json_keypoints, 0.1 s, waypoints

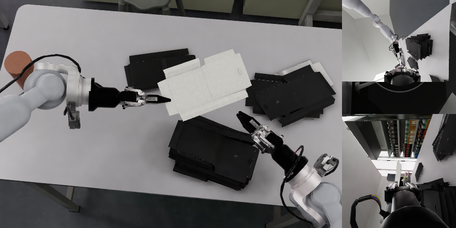R 522 -179 181, 59 80 12, 12 6 -99, 25. L 526 6 215, 16 -97 -18, 24 22 -95, 0. Camera 141 -54 1117, 36 5 -93, 14 -99 0
{"right": {"points": [451.8, -275.0, 166.4, 519.8, -180.5, 203.1, 525.2, -177.8, 158.5]}, "left": {"points": [505.8, 122.7, 236.6, 528.0, 8.7, 205.0, 523.1, 4.2, 224.2]}}

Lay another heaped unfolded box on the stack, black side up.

{"right": {"points": [471.4, -300.3, 172.6, 550.2, -211.2, 200.5, 553.5, -211.6, 154.6]}, "left": {"points": [501.0, 123.3, 241.9, 525.2, 9.4, 211.3, 523.2, 5.5, 230.8]}}
